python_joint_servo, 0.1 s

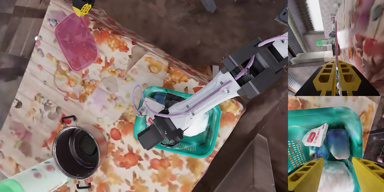R joints 158 134 119 -61 15 54, -454 3 -127, -10 32 -94, 98 21 -3, 66. L joints 121 127 40 79 -63 84, -332 494 -127, -100 -7 -7, 7 -1 -100, 2. Camera -211 -134 696, -28 27 -92, 47 -80 -38
right.servo_j([2.750, 2.347, 2.071, -1.071, 0.259, 0.940])
right.gripper.move(0.066)
left.servo_j([2.116, 2.209, 0.694, 1.373, -1.096, 1.462])
left.gripper.move(0.002)

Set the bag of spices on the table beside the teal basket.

right.servo_j([2.753, 2.370, 2.105, -1.071, 0.232, 0.928])
right.gripper.move(0.071)
left.gripper.move(0.000)
